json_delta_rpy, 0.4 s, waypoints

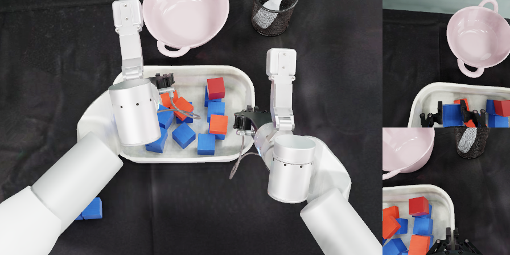R 505 -114 64, 65 8 -76, -4 -99 -14, 4. L 559 71 102, 58 -3 -81, 8 -99 10, 29. Camera 91 22 1110, 35 -2 -94, -6 -100 0

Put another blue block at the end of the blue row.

{"right": {"position": {"x": 0.1, "y": 0.0, "z": 0.0}, "grip": 0.00}, "left": {"position": {"x": 2.8, "y": 1.5, "z": 13.6}, "rotation": {"roll": -0.2, "pitch": -0.7, "yaw": 0.0}, "grip": 0.00}}
